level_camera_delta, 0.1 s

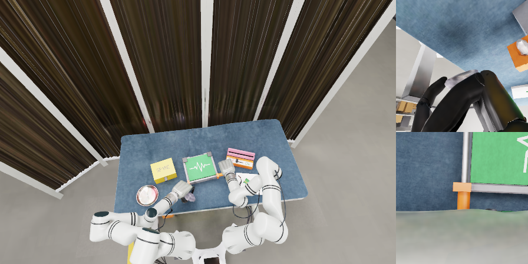R 128 1205 493, -22 97 -6, -29 0 96, 33, tips -18 96 111, -35 123 135, -30 86 77, -42 85 60, -61 80 54. L -83 1217 352, 43 86 -29, 55 0 84, 47, tips 12 89 119, 34 127 143, 31 83 84, 45 84 68, 61 80 58. Camera 1296, -2 83 55, 100 3 0

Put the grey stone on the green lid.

R530495502498491502509i500501500m500500500 L504469519500502500483l500500500
